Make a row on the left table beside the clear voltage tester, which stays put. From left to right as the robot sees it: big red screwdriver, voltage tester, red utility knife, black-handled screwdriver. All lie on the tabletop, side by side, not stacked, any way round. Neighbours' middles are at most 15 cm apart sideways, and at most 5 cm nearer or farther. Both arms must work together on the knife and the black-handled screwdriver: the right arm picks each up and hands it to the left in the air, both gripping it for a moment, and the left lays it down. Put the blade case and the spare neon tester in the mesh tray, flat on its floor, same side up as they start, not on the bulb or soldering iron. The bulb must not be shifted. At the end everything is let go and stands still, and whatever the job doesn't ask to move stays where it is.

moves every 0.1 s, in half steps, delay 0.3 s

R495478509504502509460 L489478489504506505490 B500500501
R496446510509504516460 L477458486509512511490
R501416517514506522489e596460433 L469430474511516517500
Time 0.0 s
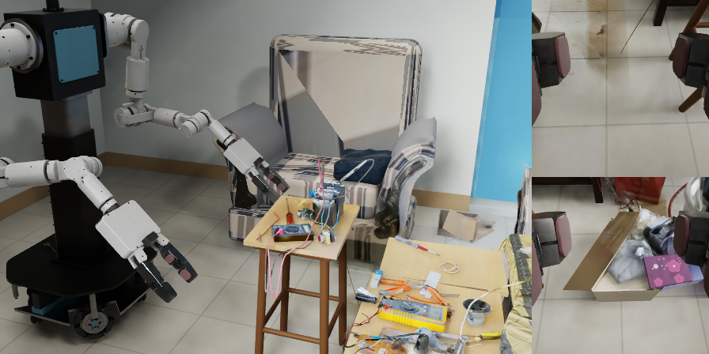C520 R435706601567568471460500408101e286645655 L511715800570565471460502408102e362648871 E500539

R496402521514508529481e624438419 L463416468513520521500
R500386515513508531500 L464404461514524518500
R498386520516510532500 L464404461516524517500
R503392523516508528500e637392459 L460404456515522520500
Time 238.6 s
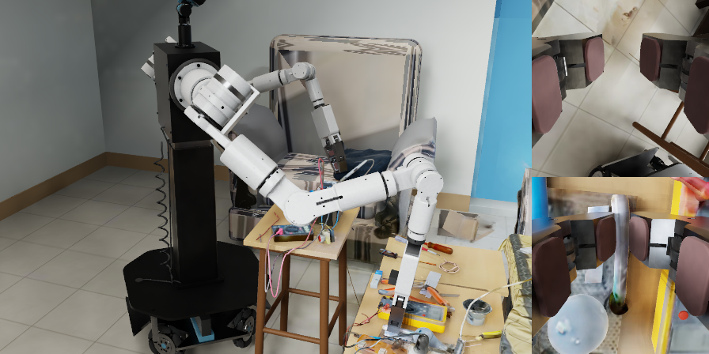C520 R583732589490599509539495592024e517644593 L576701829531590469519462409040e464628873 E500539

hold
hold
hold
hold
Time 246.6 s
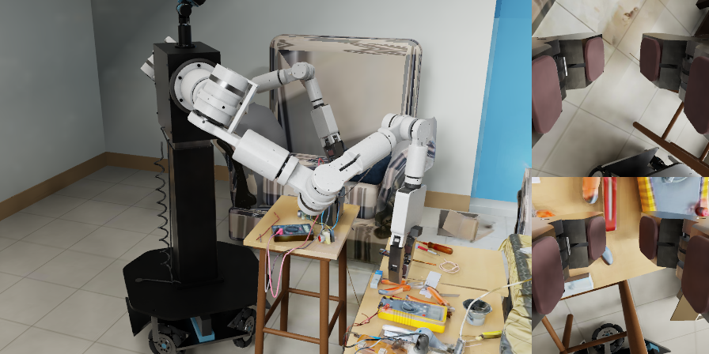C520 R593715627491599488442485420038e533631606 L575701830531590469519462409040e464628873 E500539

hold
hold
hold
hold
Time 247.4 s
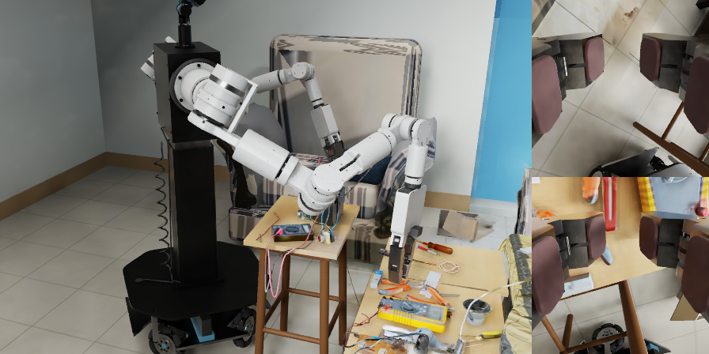C520 R593715627491599488442485420039e533631606 L575701830531590469519462409040e464628873 E500539

hold
hold
hold
hold
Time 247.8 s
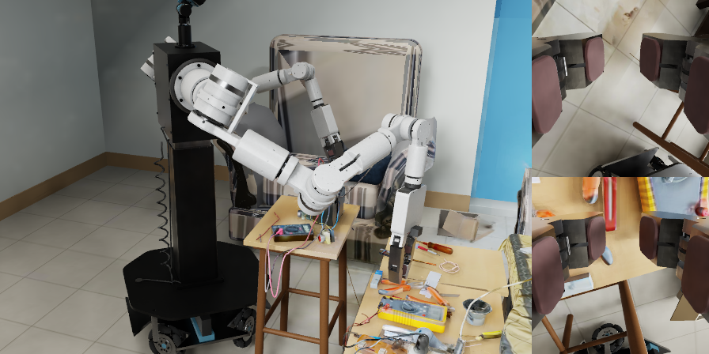C520 R593715627491599488442485420040e533631606 L575701830531590469519462409040e464628873 E500539

hold
hold
hold
hold
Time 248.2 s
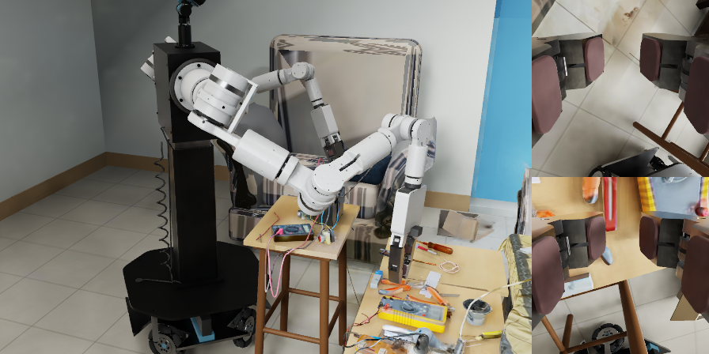C520 R593715626491599488442485420040e533631606 L575701830531590469519462409040e464628873 E500539

hold
hold
hold
hold
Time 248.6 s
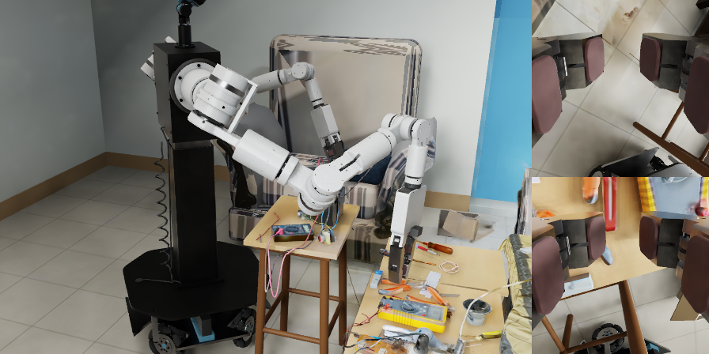C520 R593715626491599488442485420040e533631606 L575701830531590469519462409040e464628873 E500539

hold
hold
hold
hold
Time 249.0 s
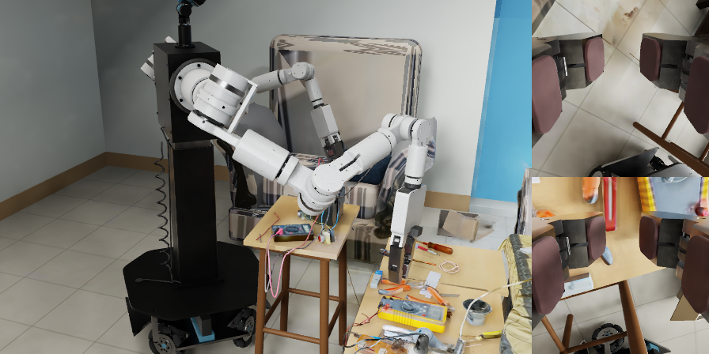C520 R593715626491599488442485420041e533631606 L575701830531590469519462409040e464628873 E500539

R500500500500500500505
hold
hold
hold
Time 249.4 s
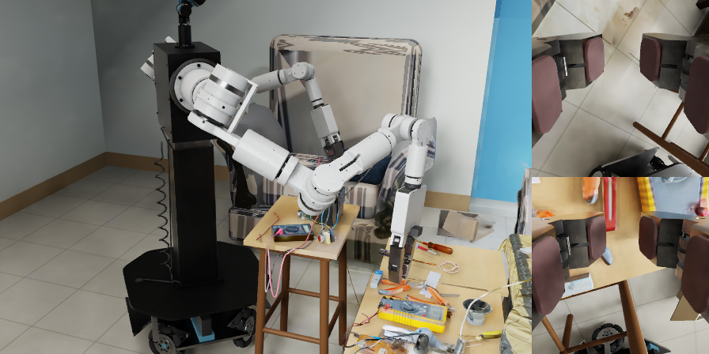C520 R593715626491599488442485420041e533631606 L575701830531590469519462409040e464628873 E500539

hold
hold
hold
hold
